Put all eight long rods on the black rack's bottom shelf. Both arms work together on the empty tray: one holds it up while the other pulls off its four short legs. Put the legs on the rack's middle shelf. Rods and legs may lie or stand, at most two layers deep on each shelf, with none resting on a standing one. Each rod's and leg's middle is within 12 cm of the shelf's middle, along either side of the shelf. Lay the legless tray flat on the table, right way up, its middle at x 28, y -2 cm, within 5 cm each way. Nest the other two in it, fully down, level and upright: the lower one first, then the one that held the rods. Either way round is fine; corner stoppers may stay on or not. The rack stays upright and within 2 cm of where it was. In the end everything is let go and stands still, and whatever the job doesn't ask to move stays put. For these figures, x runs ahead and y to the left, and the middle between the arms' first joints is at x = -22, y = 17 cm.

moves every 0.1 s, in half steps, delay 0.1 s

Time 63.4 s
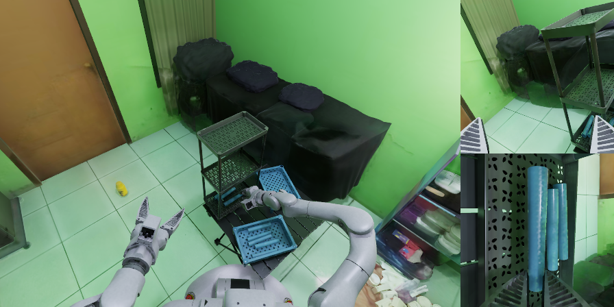C546 R520784445457571556456430556016e619695347 L448676359504533594595528487119e411689224

R481510521
R482510519
R483512517
R486514514e487522510
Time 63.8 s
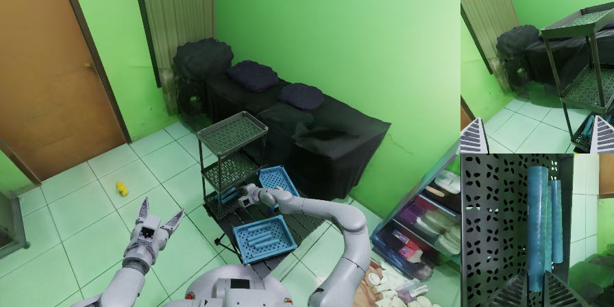C546 R517785449457571556456430556016e616697349 L448676359504533594595528487119e411689224

R487512510e491520507
R494518509
R494516509
R493514506
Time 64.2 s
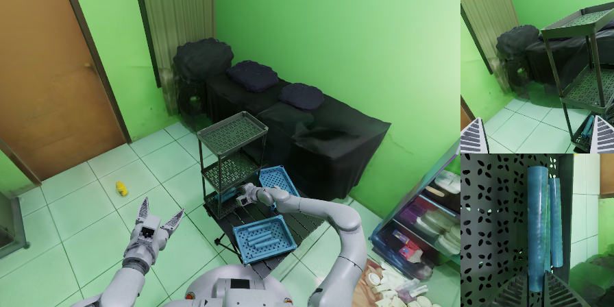C546 R515788452457571555457430557016e613700351 L448676359504533594595528487119e411689224

R493512506
R493510508
R493508508
R496504505
